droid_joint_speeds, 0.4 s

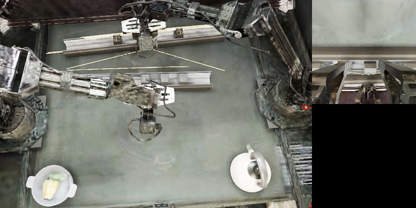R joints -30 45 -35 -2 77 -122, 288 12 47, 5 0 -100, 5 -100 0, 38. L joints -5 26 -1 28 69 76, 52 9 76, 45 -3 -89, 6 100 0, 52. Camera -283 11 831, 36 -2 -93, -8 -100 0

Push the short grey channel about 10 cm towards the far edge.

[0.00, -0.05, -0.25, 0.01, 0.31, -0.01, 1.00, 0.04, 0.16, 0.10, 0.06, -0.24, -0.10, 0.01]
